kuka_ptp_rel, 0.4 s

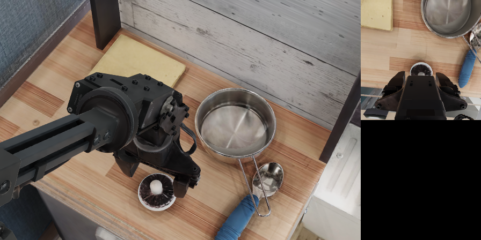R joints 1 3 37 1 48 -7, 257 4 57, 2 0 -100, 12 -99 0, 56. Camera 36 -163 641, 44 27 -86, 52 -85 0

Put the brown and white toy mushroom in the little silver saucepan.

PTP_REL {A1 -0.05, A2 5.14, A3 2.00, A4 0.19, A5 -7.28, A6 -0.24}
